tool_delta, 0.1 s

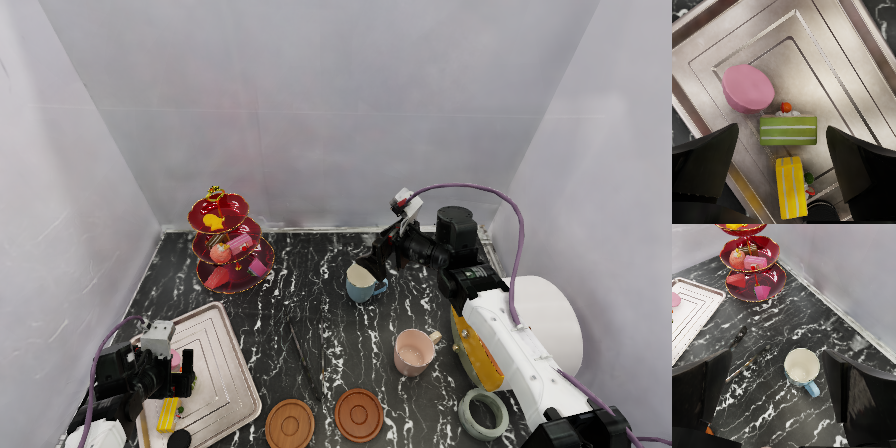R 80 546 475, -77 22 60, 62 1 79, 94. L -384 801 298, 3 70 71, 100 0 -5, 90. Camera 857, 0 71 70, 100 0 0

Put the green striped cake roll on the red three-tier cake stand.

R500500500500500500501 L493502519499505502499
